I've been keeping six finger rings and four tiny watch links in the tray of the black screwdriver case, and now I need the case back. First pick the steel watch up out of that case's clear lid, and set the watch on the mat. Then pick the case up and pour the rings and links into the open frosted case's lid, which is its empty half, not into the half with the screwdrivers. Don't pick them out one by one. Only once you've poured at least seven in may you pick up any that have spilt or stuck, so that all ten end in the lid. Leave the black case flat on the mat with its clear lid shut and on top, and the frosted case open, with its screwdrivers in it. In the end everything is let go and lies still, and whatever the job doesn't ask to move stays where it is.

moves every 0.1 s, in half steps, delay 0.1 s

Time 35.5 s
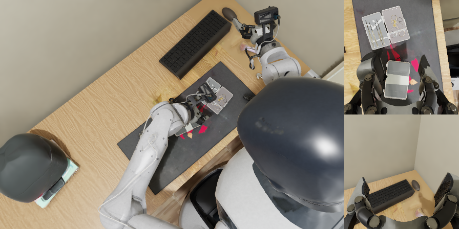C574 R562712404468503595595501532121e617758292 L528770332558573537554500416060e460720237

hold
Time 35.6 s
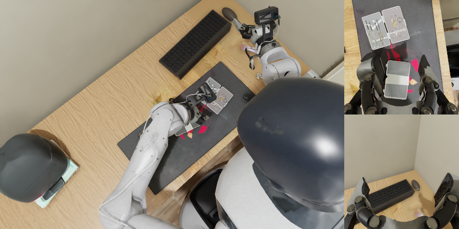C574 R562712404468503595595501532121e617758292 L528770332558573537554500416060e460720237

done
